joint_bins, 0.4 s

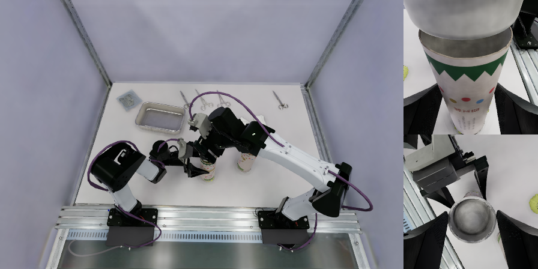R joints 55 83 84 -47 -7 -7, 200 10 246, 28 63 -73, 91 -42 -1, 65. L joints -34 98 20 79 59 0, 195 7 126, -3 -100 0, -100 3 1, 64. Camera -171 16 963, 52 1 -86, 1 -100 -1

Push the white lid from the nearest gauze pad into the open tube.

128 126 115 139 127 128 164 128 129 128 129 128 128 152
